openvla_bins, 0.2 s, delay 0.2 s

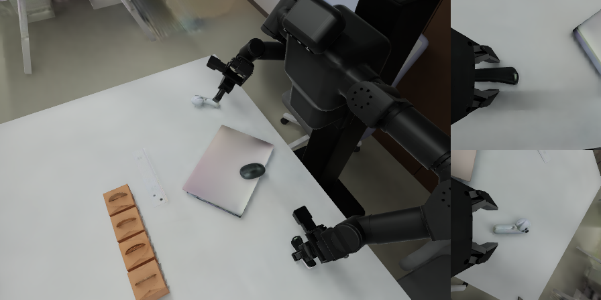R -36 -257 1439, -48 40 78, 29 -77 57, 76. L 274 356 1081, -10 43 90, 89 -36 27, 65. Camera 1100, 0 -59 -81

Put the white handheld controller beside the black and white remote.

118 132 144 128 130 131 180 126 121 100 128 128 128 159
